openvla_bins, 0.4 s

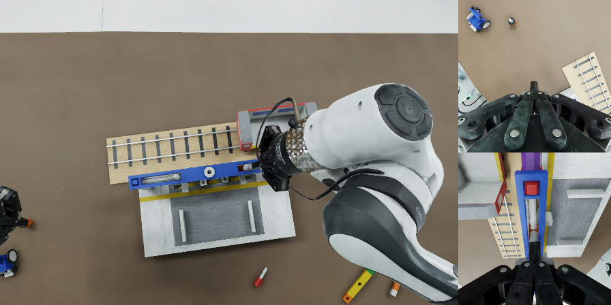R 60 25 652, -39 20 90, 12 98 -17, 1. L -395 130 596, -1 15 99, 37 -92 15, 0. Camera 873, 1 -15 -99

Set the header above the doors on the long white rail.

128 129 134 129 128 128 1 128 128 128 128 128 128 0
